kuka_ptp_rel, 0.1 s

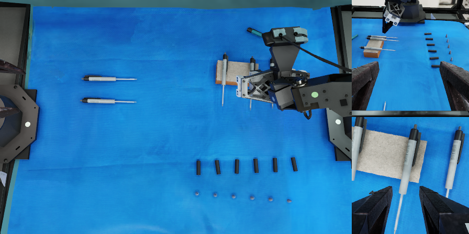R joints 1 -7 44 -38 52 109, 96 -183 78, 48 12 -87, 12 -99 -7, 28. L joints 1 -89 68 -3 25 1, -5 286 289, -2 -100 -6, -100 1 4, 63. Camera -167 20 769, 24 -1 -97, 0 -100 1

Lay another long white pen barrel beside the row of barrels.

R: PTP_REL {A1 -0.12, A2 -0.78, A3 1.72, A4 0.05, A5 0.32, A6 2.47}
R: GRIP(28.5)
